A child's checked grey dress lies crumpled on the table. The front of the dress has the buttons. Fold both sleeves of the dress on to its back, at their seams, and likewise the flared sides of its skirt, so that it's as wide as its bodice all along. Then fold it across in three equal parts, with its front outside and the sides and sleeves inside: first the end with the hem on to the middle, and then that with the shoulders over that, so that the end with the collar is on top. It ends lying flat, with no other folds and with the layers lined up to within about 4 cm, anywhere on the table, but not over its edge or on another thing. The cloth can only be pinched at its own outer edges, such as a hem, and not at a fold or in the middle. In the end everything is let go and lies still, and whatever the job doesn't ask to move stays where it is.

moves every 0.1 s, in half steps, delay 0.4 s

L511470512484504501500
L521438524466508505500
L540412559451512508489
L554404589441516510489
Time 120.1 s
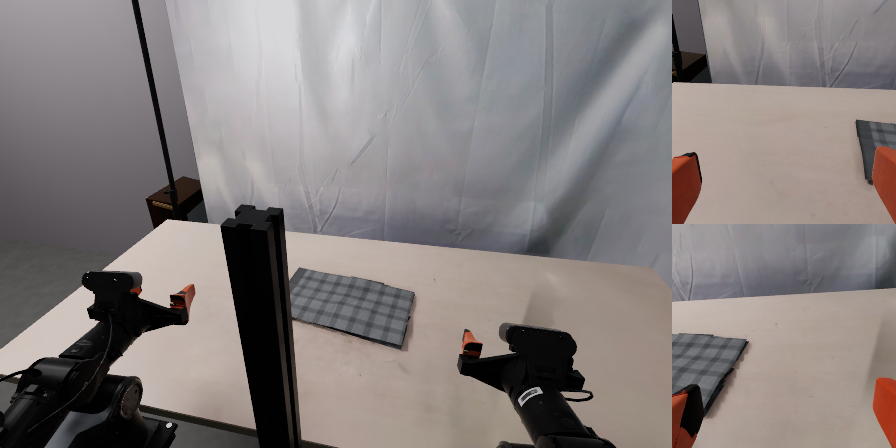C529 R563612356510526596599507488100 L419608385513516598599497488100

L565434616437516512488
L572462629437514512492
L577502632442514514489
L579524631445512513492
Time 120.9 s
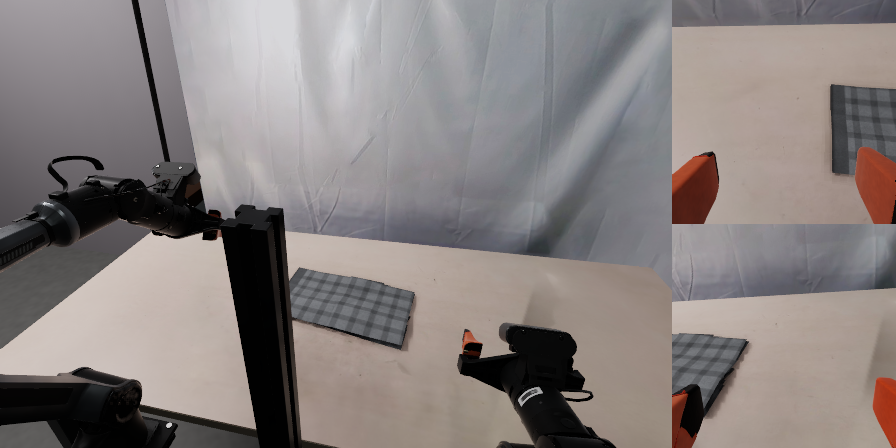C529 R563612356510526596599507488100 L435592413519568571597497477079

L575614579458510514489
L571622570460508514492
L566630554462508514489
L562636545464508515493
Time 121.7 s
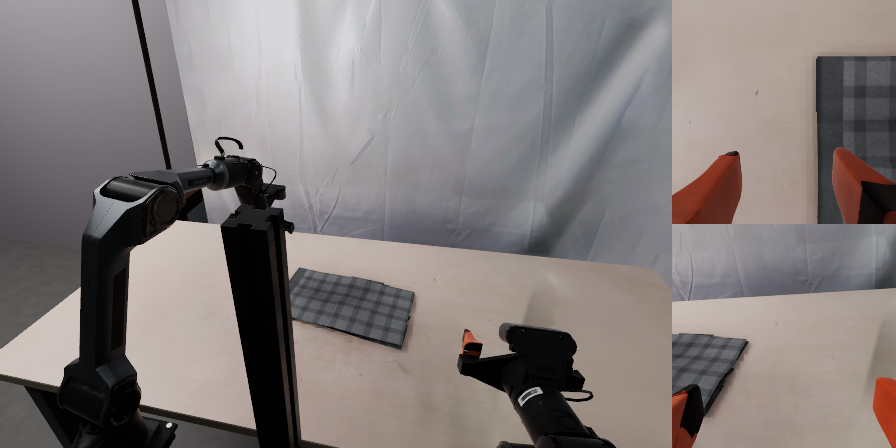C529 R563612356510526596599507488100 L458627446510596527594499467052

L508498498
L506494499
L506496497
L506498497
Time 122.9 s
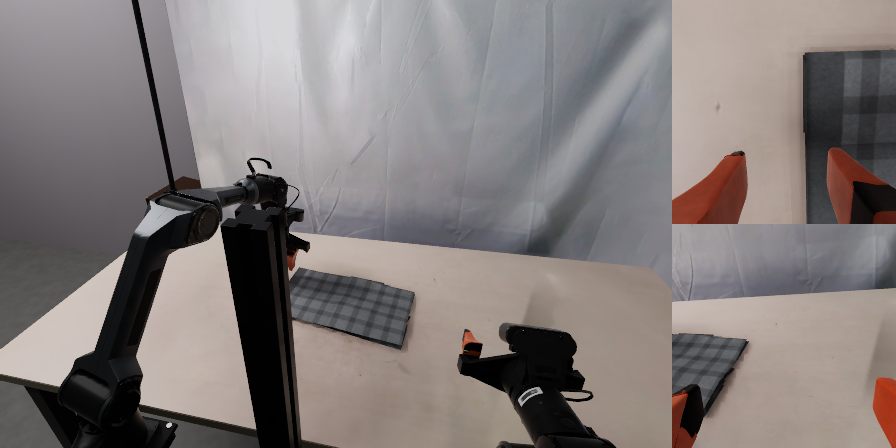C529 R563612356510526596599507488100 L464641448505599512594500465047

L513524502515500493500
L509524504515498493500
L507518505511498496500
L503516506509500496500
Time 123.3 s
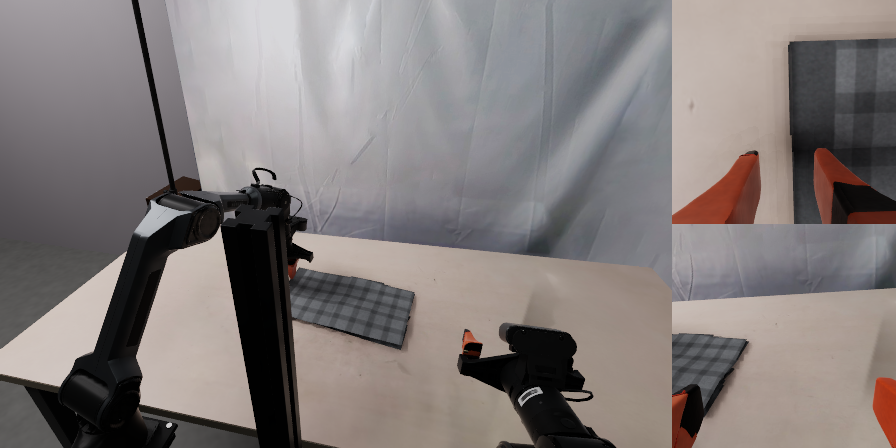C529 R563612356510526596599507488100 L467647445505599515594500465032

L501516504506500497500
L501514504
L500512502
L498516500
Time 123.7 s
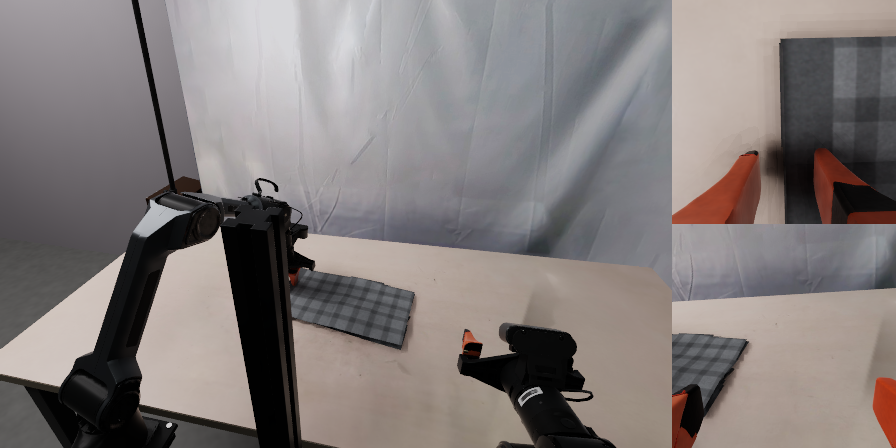C529 R563612356510526596599507488100 L468652445507598520594500466032

L498520500
L498522498
L497524496
L495528495
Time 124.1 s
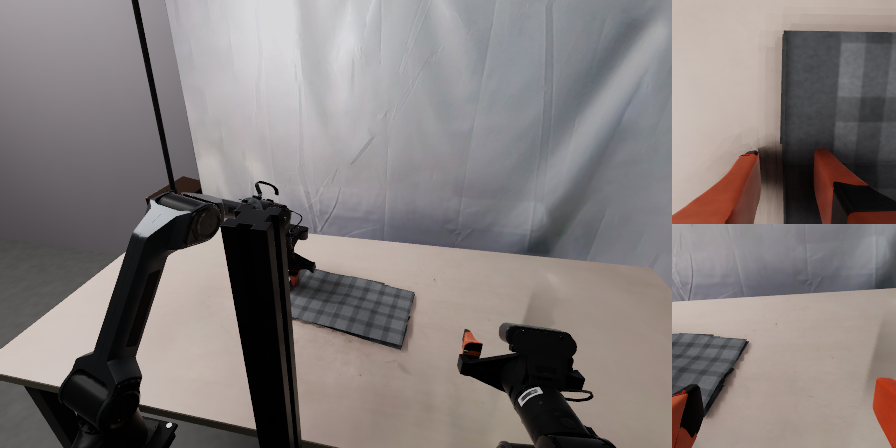C529 R563612356510526596599507488100 L468653446508597522594500466032

L495530493
L494532491
L494532489
L492532489
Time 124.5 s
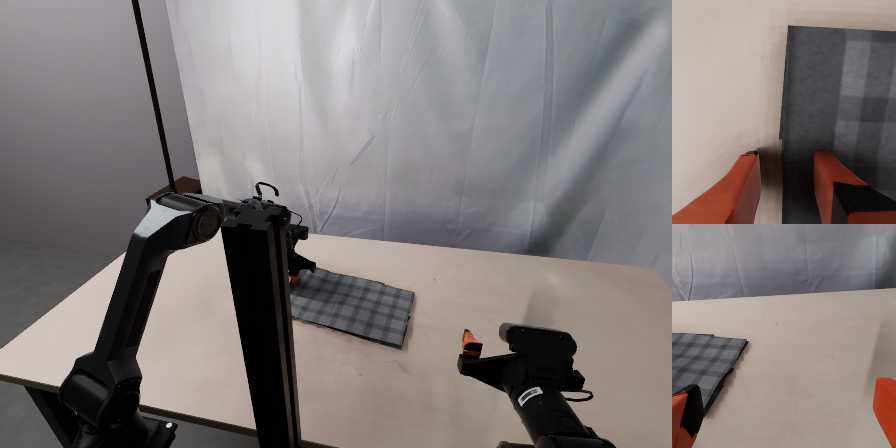C529 R563612356510526596599507488100 L469654447509597524594500466032

L491532487494500503469
L491532487494500503469
L491532487494500503484
L489534486493500504489
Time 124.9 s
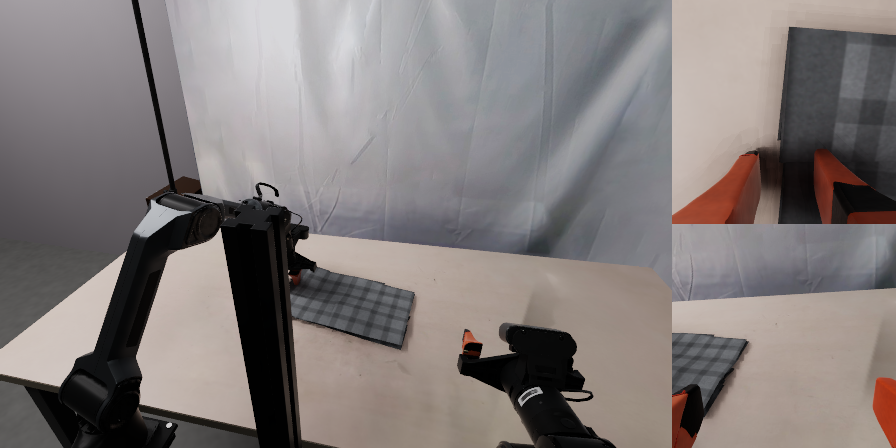C529 R563612356510526596599507488100 L469654447510596525594499466032

L489532484493500504489
L489530484493500504489
L489530484493500505490
L489528484493500505490
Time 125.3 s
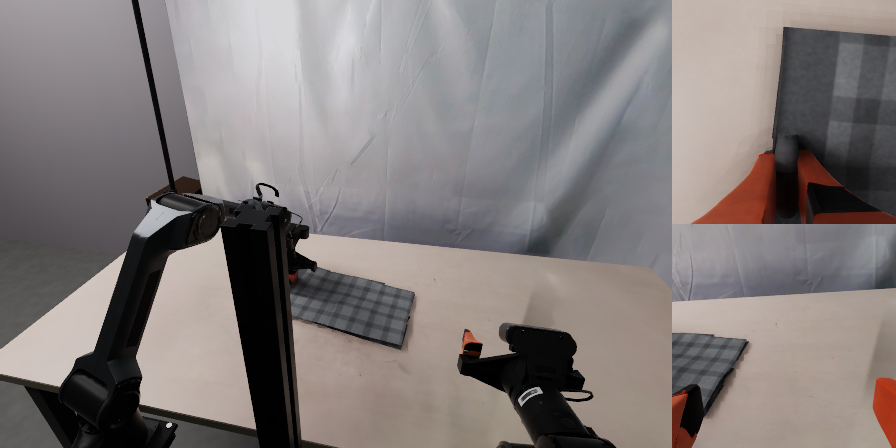C529 R563612356510526596599507488100 L469654448510596526594499466012

L489524484493500504490
L489524484493500504490
L500500500500500500490
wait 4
L498504498
L498504498
hold
L500504498
L498504498
L498504498
L498504498
L501478496502502508490
L504454491505504513490
L515414485511510524490
L523374483520516531490
L538338484534526536490
L543322481541532541490
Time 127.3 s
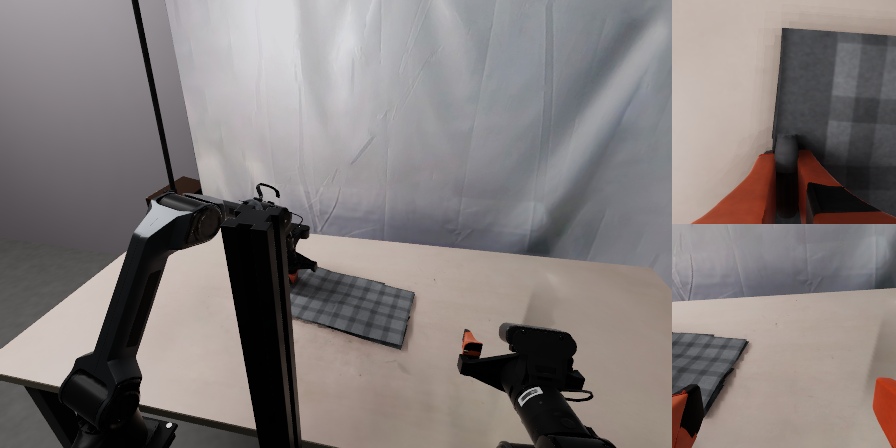C529 R563612356510526596599507488100 L469654448509596527594501465012

L546318475548534535490
L547318470551536531490
L547316468556538524490
L546316464557540519490
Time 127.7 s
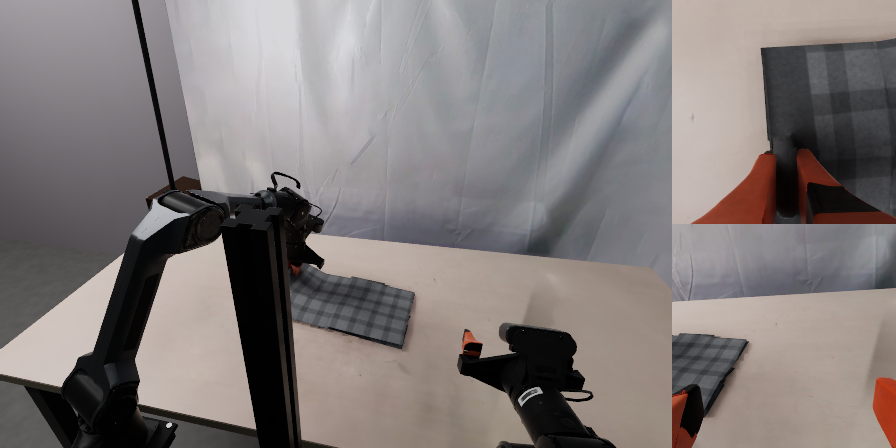C529 R563612356510526596599507488100 L473639443493594534586523455012

L545318461557540519490
L545318461556540517490
L544318457556536514490
L541318451555532510490
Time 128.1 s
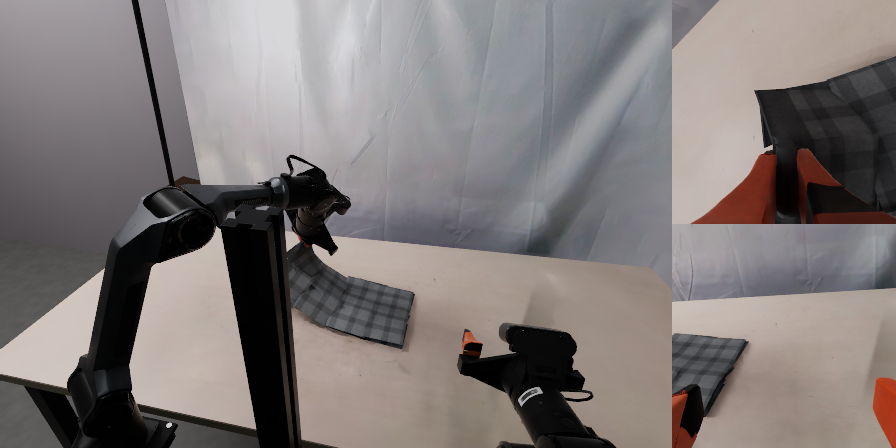C529 R563612356510526596599507488100 L483614438487579559567551446012

L543318447552530506490
L543316447552528504490
L543312447553528502490
L540308445555528499490
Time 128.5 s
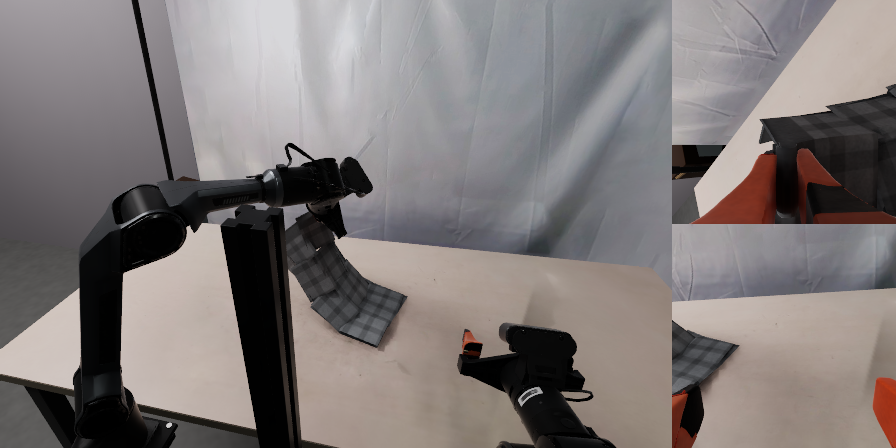C529 R563612356510526596599507488100 L492589431497558581549572450012

L531310451549522492490
L524314457546518485490
L519316462543516479490
L519320462542516477490
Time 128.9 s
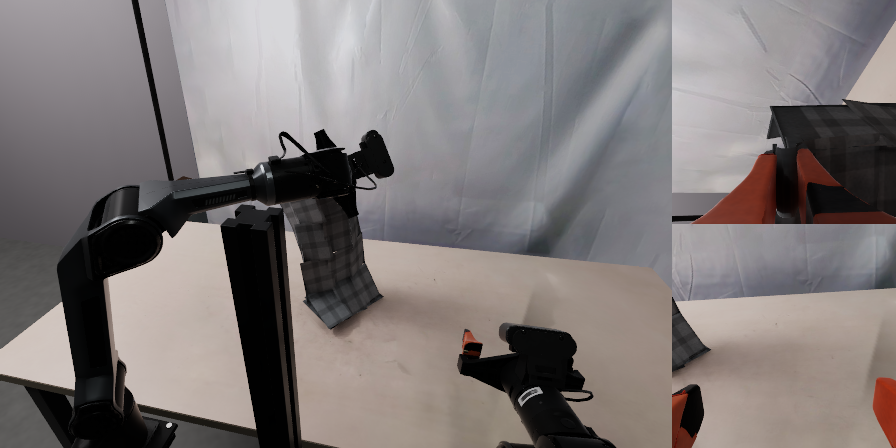C529 R563612356510526596599507488100 L502566423510535593536586463012

L516330466541514480490
L515342471537514482490
L510354478536512487490
L505362483534512487490
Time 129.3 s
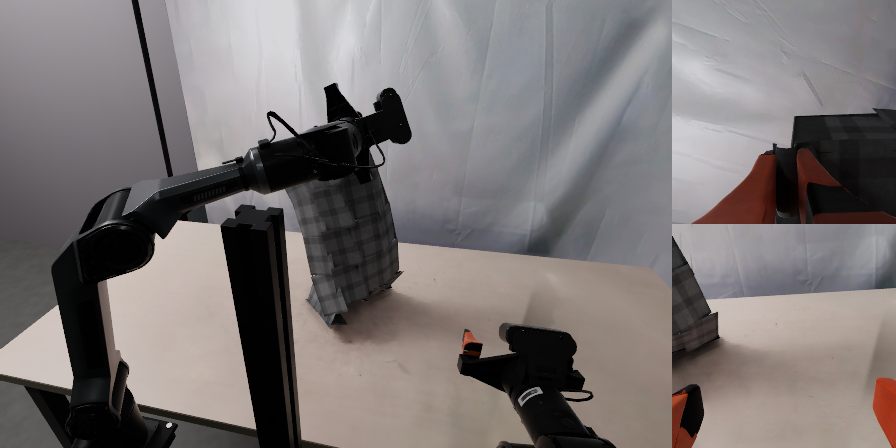C529 R563612356510526596599507488100 L509541417522513597537591480012

L497382486528510488490
L491402487523508491490
L486430491515504493490
L483452495509502494490
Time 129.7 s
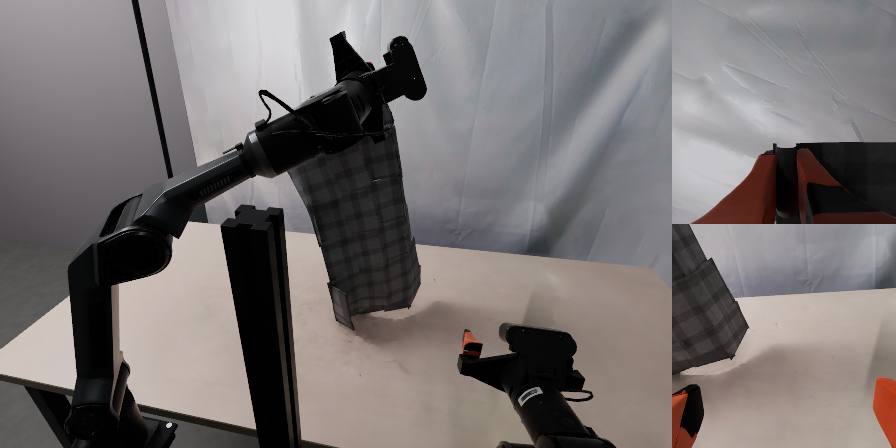C529 R563612356510526596599507488100 L515520413529493595543590493012

L481466498507502493490
L481470498505502493490
L481470496505502493490
L476466494505500493490
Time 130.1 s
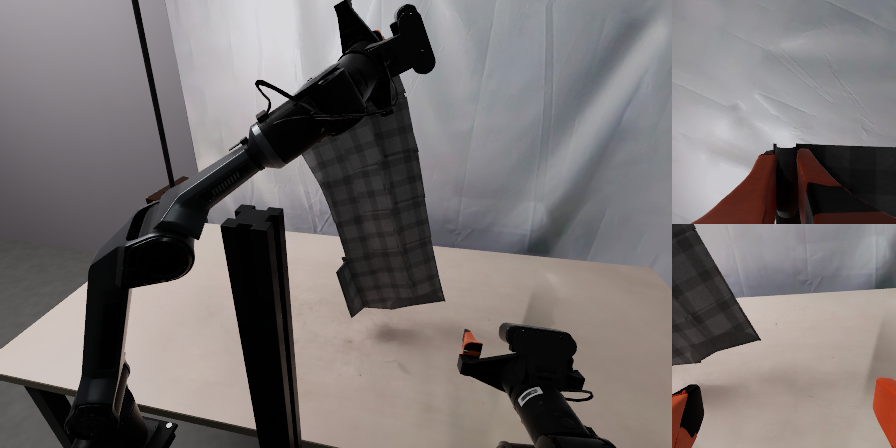C529 R563612356510526596599507488100 L517509412533483593545589500012

L478468494505500493490
L481472496505500493490
L485480497
L491488498
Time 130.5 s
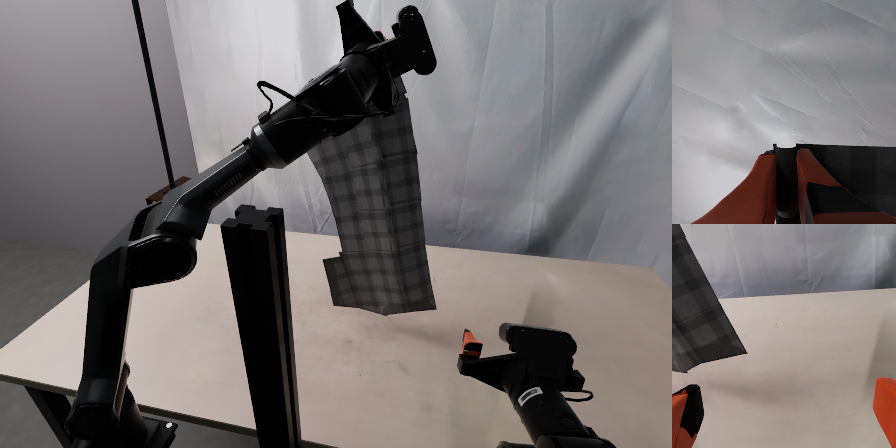C529 R563612356510526596599507488100 L517510412533483593544590500012

hold
hold
hold
hold
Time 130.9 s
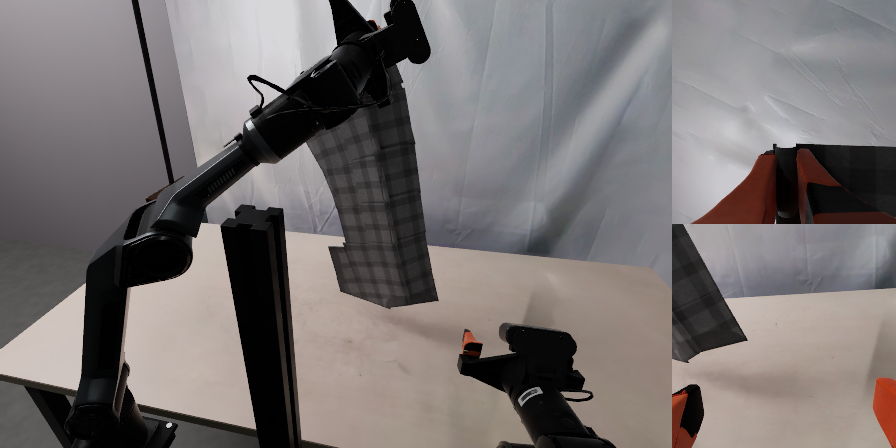C529 R563612356510526596599507488100 L515506412533480592547588502012

hold
L502504500
hold
L502504500
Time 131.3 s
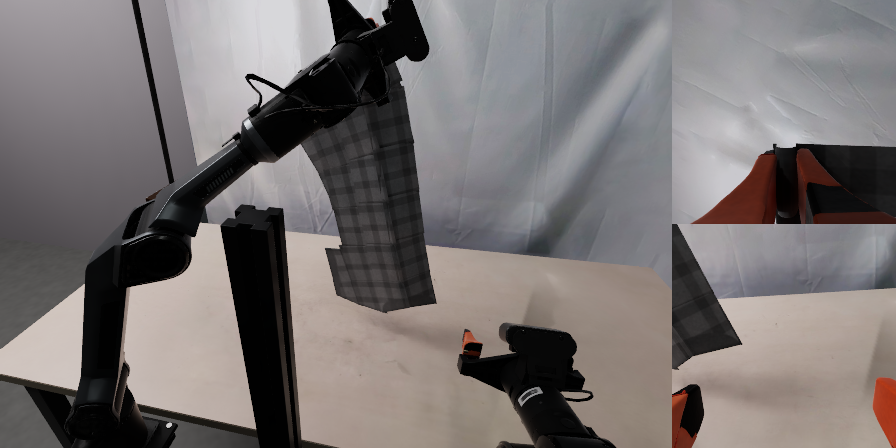C529 R563612356510526596599507488100 L515505412533480592548588502012

L502504500
hold
hold
hold
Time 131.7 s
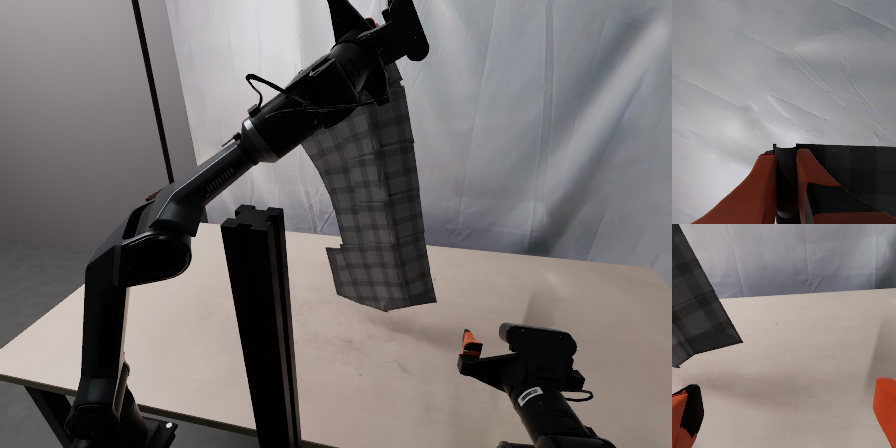C529 R563612356510526596599507488100 L515505412532480592548588503012

hold
hold
hold
hold
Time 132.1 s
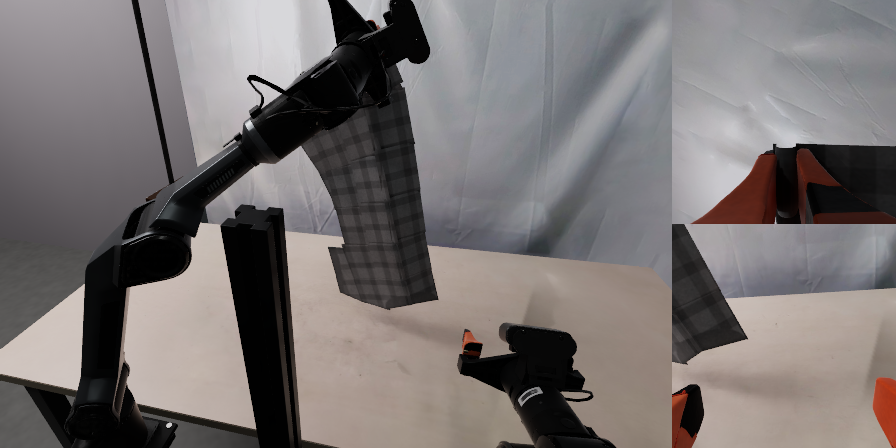C529 R563612356510526596599507488100 L515506412533480592547588502012

hold
hold
hold
hold
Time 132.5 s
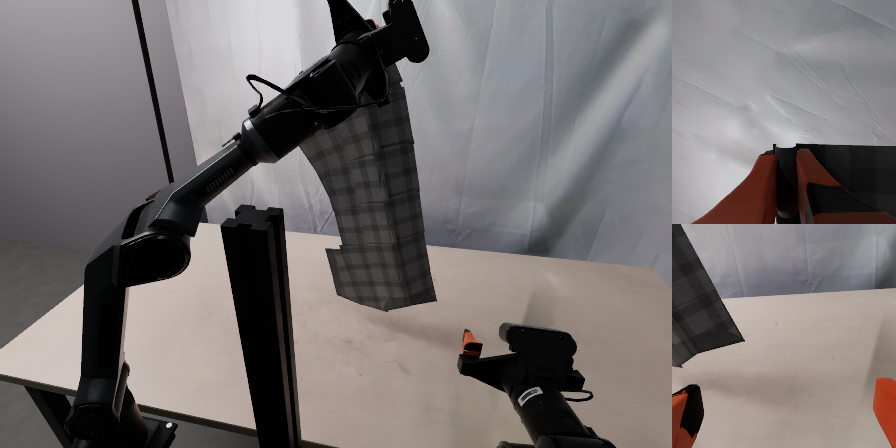C529 R563612356510526596599507488100 L515506412532480592547588502012

hold
hold
hold
hold
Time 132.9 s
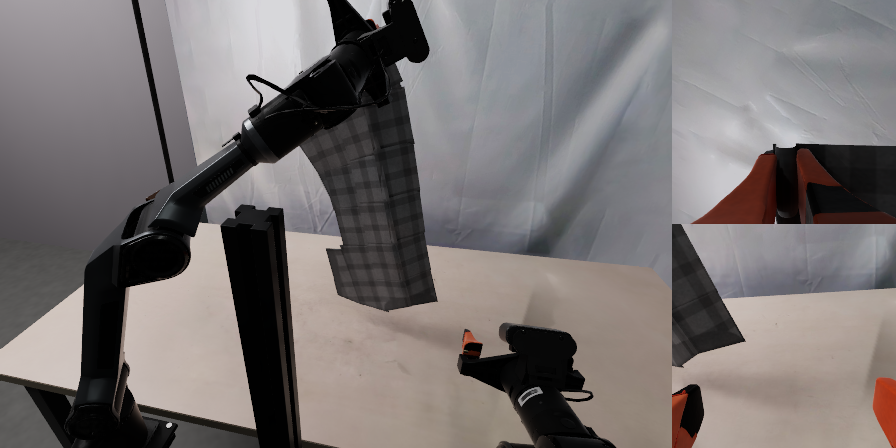C529 R563612356510526596599507488100 L515506412532480592547588502012

hold
hold
hold
hold
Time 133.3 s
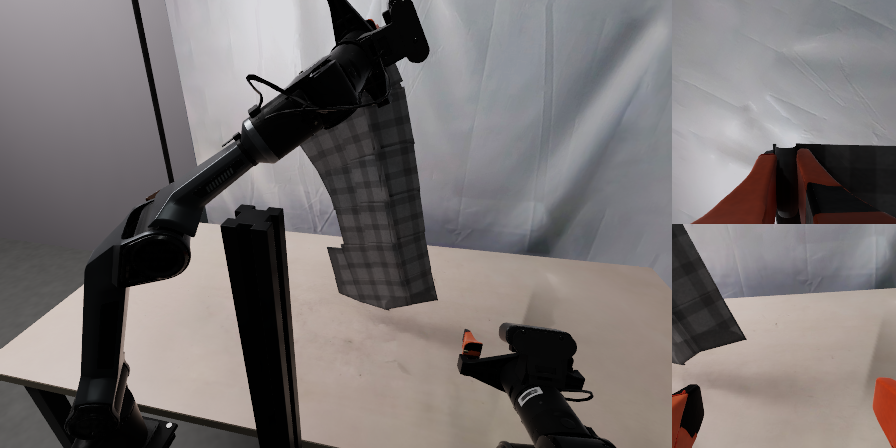C529 R563612356510526596599507488100 L515506412532480592547588502012

hold
hold
hold
hold
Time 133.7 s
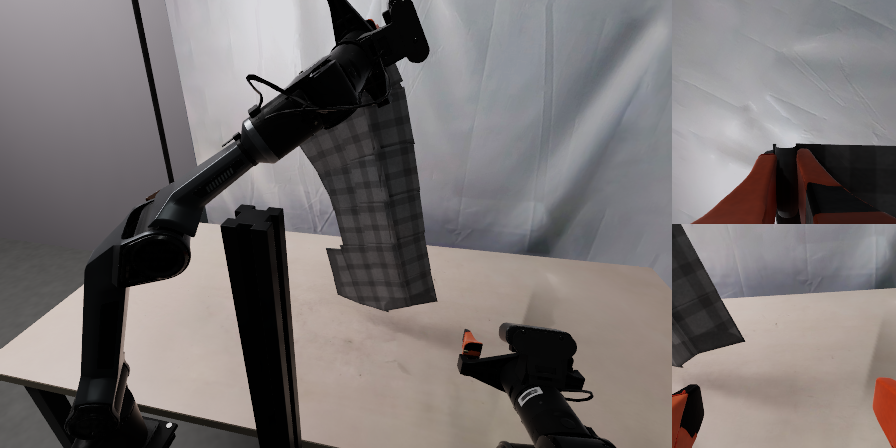C529 R563612356510526596599507488100 L515506412532480592547588502012

hold
hold
hold
hold
hold
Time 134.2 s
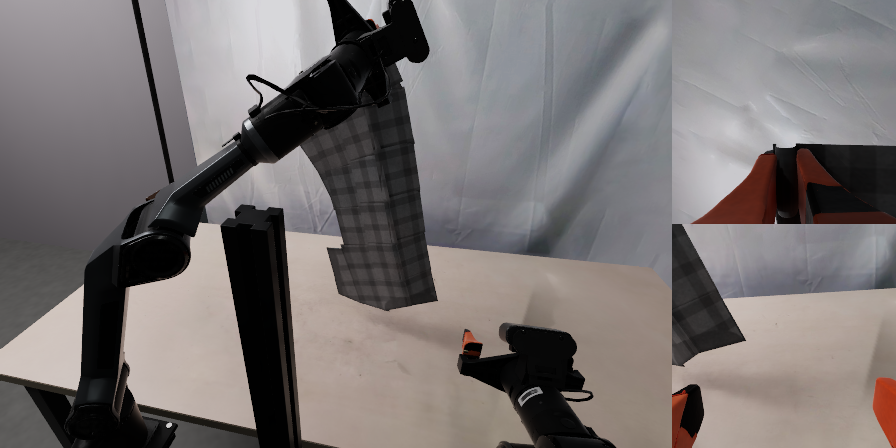C529 R563612356510526596599507488100 L515506412532480592547588502012

hold
hold
hold
hold
hold
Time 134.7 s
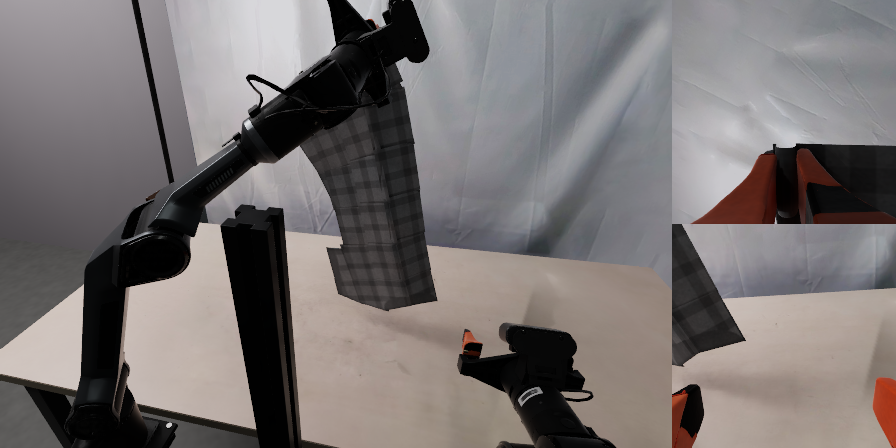C529 R563612356510526596599507488100 L515506412532480592547588502012

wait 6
L486504542503500504490
L471508583504498507490
L449512634508496509490
L434516664510496508490
L429516677513498506490
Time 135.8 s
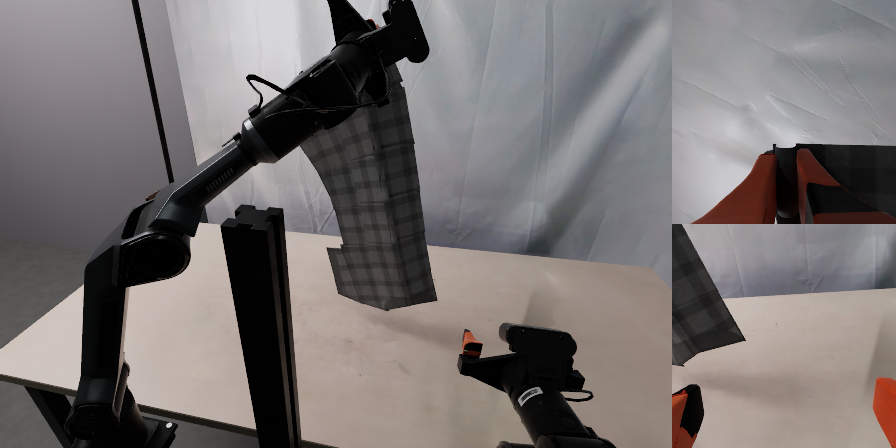C529 R563612356510526596599507488100 L515506412533480592547588503012

L427514679515500503490
L443518654513502502490
L456520629510504500490
L477548570492506502490
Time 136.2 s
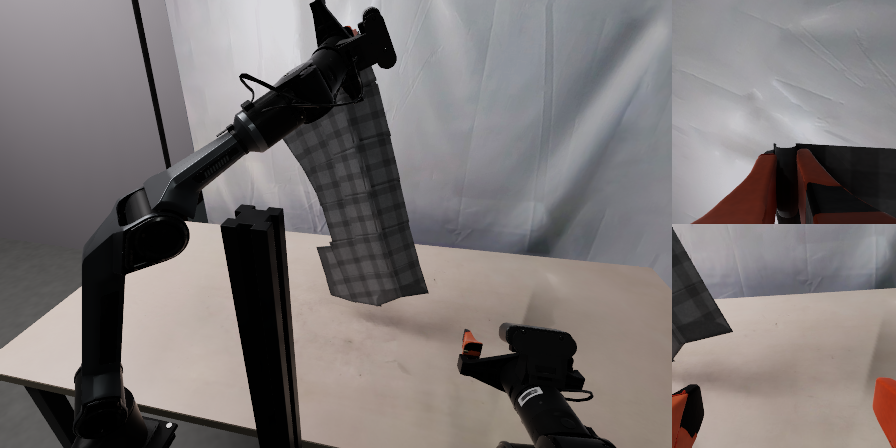C529 R563612356510526596599507488100 L505507435531476592542590509012

L494574520475510507490
L504612471462512512490
L505636440456514513490
L505648422456514515490
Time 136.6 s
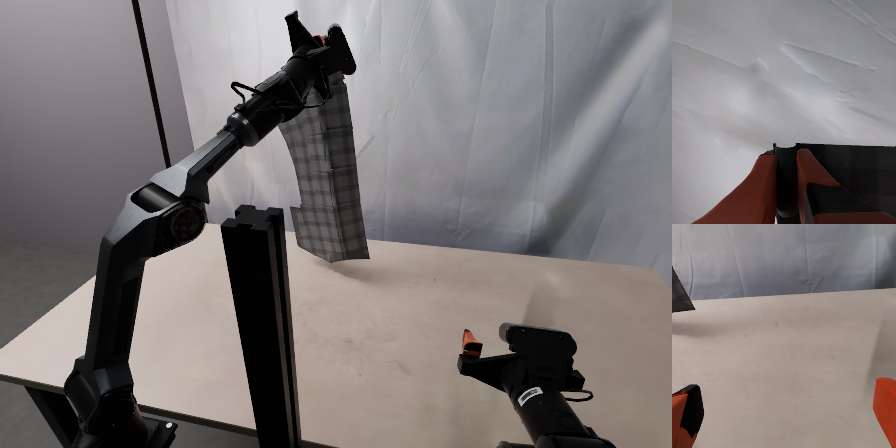C529 R563612356510526596599507488100 L493511461530472591540590515012

L508654417456514513490
L507644409458516512490
L507634401462516512490
L507614389467518510490
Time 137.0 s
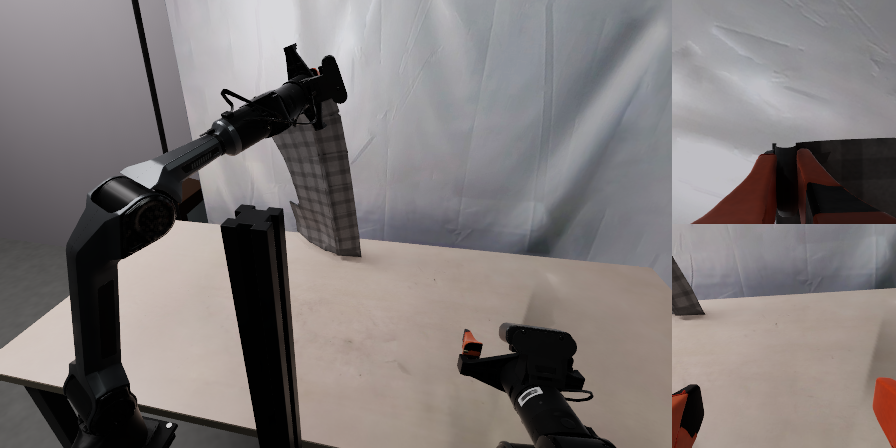C529 R563612356510526596599507488100 L492531457536494593533594494012

L506598383473520509490
L503594379475520509490
L505594379475520509490
L505598379473520509490
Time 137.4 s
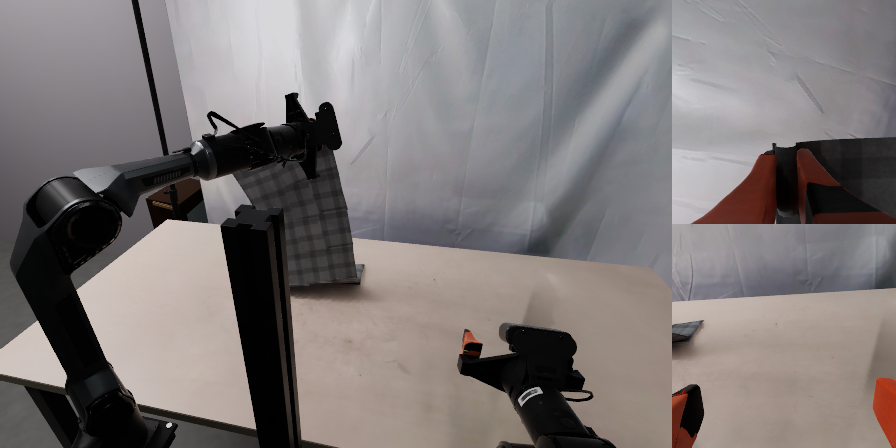C529 R563612356510526596599507488100 L492555441543519588523592469012

L505600379472520512490
L502606384466514515490
L500612388463510519490
L499618390460508522490
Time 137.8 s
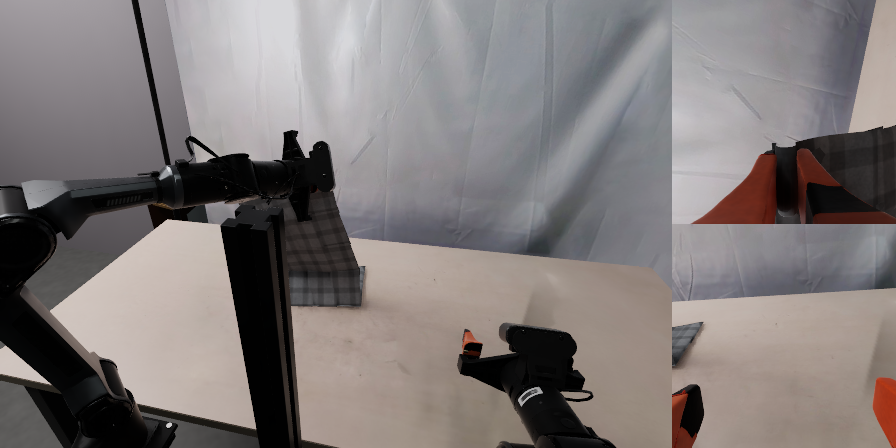C529 R563612356510526596599507488100 L492571420552533579513588454012

L497620391460508524490
L497618391460508524490
L497616391460506524490
L498614394460504524490
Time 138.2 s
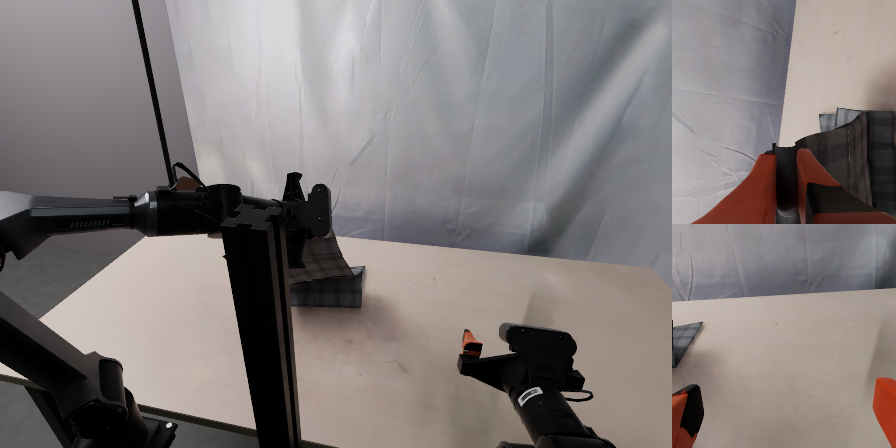C529 R563612356510526596599507488100 L493587400555550567502579439012

L498614396458500525490
L496618399458500527490
L494618397459498528490
L495610401464498525490
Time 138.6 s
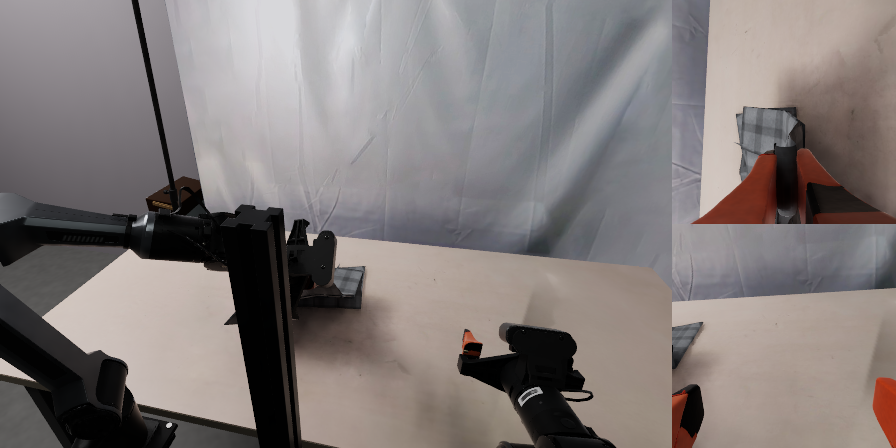C529 R563612356510526596599507488100 L493604382552569551489565424012

L494602407470498524490
L493592414478500521490
L494588418481500520490
L496574429487500515490
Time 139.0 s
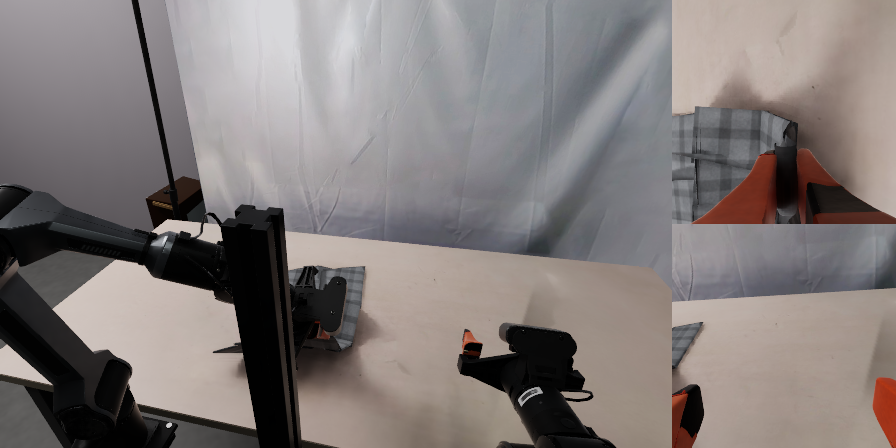C529 R563612356510526596599507488100 L494621365543583535481546413012

L497564442492498510490
L496548458497498507490
L496540470499498506490
L495530483499498506490
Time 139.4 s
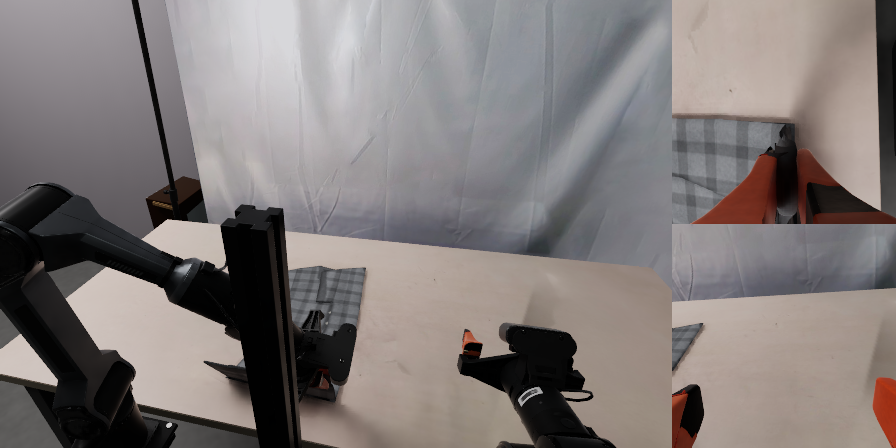C529 R563612356510526596599507488100 L494634351535590525476534409012

L490526492500498508490
L487524496500498508490
L485524497498498511490
L485524497498498511490
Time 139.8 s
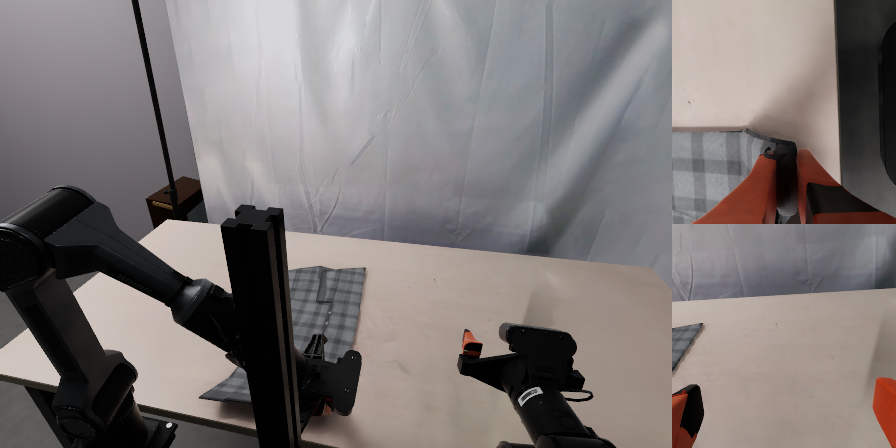C529 R563612356510526596599507488100 L495639345535591523476532408012

L485524497498498511490
L487522498500498508490
L487518498499498506490
L487518498497496507490
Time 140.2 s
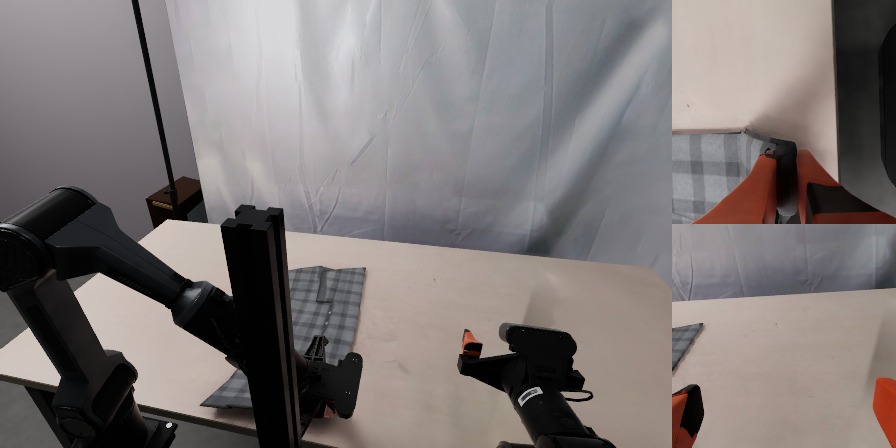C529 R563612356510526596599507488100 L495639344535591523476533409012

L487518498497496507490
L487518498497496507490
L489514498497496507514
L491508498497496507500
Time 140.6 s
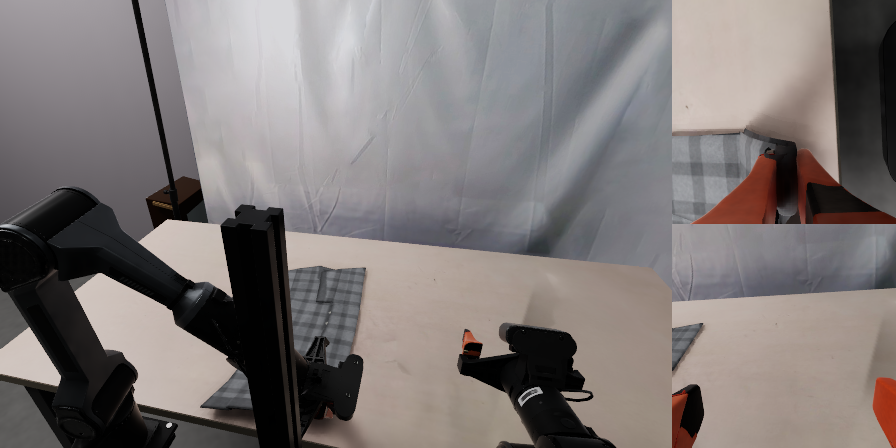C529 R563612356510526596599507488100 L495639344535591524475533409012

L493494497497496507518
L498474498501498504509
L498444502
L495416507
R487492505492494510500 L488416562497496496500
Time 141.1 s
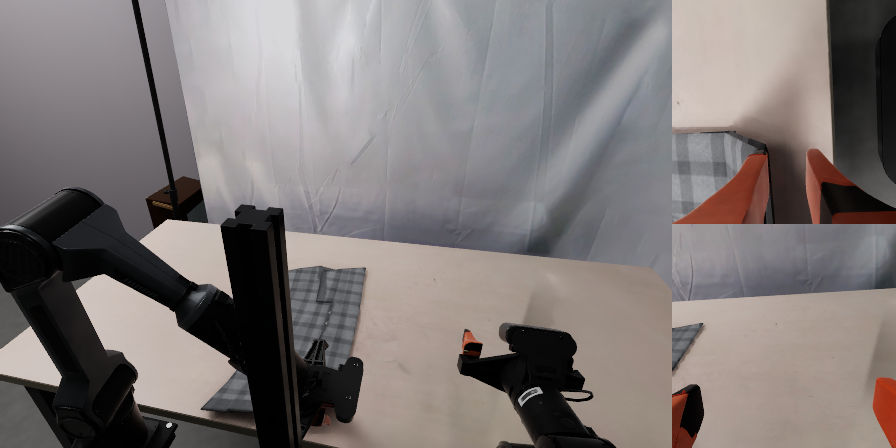C529 R563612356510526596599507488100 L494641344532592523476531408026

R473482509481488520500 L480428616495492495500
R434462529457482539490 L475448654493488495505
R403448548434476556490 L475460664493490495505
R391460556430482550488 L477470665493492493500
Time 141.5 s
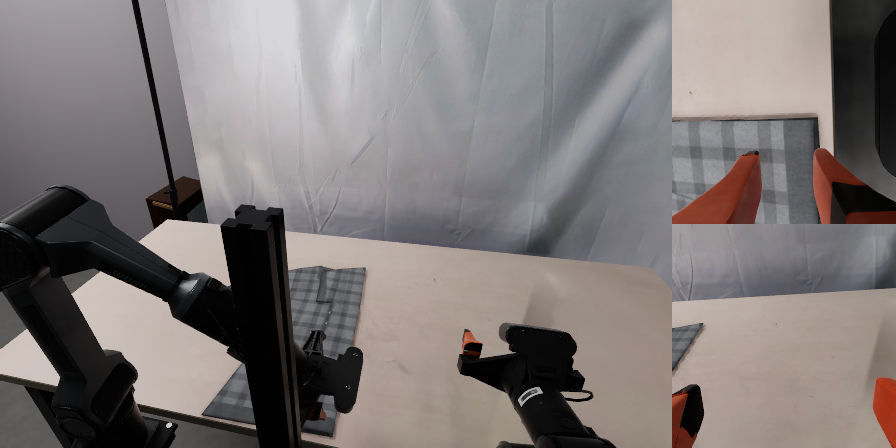C529 R563612356510526596599507488100 L493634345530592523477531408031

R409478546447492533493 L487480609497496494500
R404494551444498525500 L487488609497496496500
R389508556440504516492 L486494627495492495500
R367520559435504511492 L481494661495490495500
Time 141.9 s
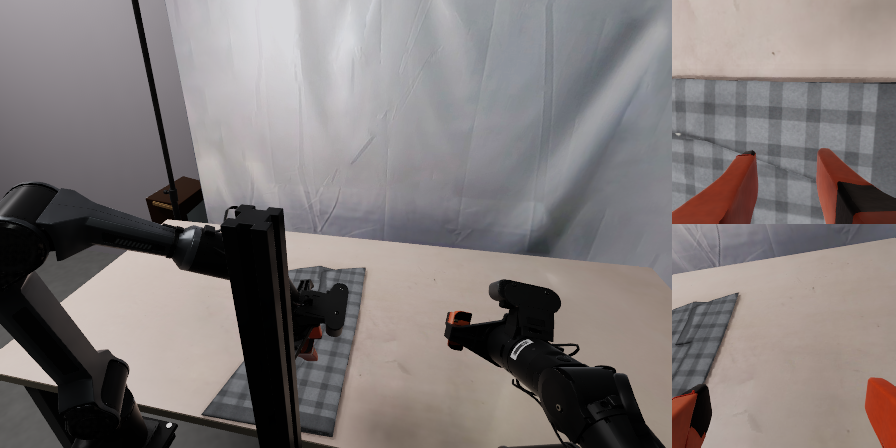C529 R552606361490550586596526496088 L489627370530593522486527405035

R358540544440508504490 L478498669493490495505
R360554534446510494493 L478500667493490495505
R363570519455512487490 L476504668493490493505
R367574508462514483492 L475506666493490493500
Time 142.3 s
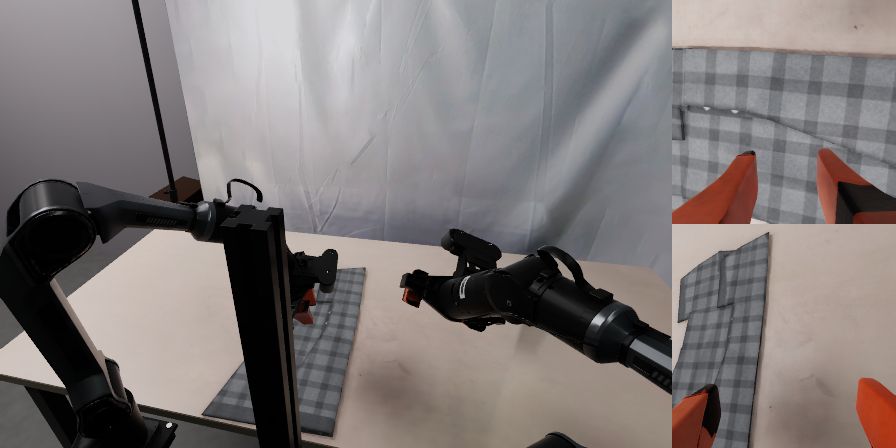C529 R534605370479574564592537487078 L485627391530593520492524403035

R375584494468514480489 L475512664493490493500
R381592485471516477492 L475518662493490495500
R388600471477516474490 L477528653495490495500
R395604464482516473493 L477534643495492495500
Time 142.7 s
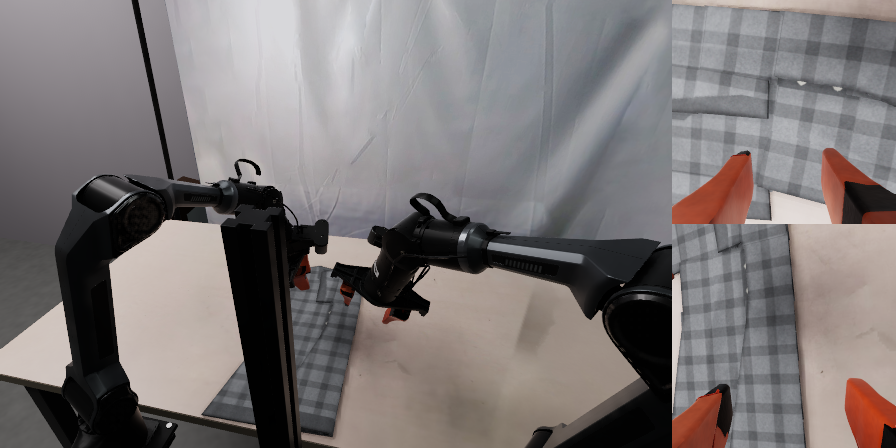C529 R509615376483591538592528472065 L481629420531593518500519402041

R422586464489512476493 L482526607495494495505
R447566470491510477500 L486518576495496497505
R476534482495506485500 L493500538
R495512495498504490500 L499490516
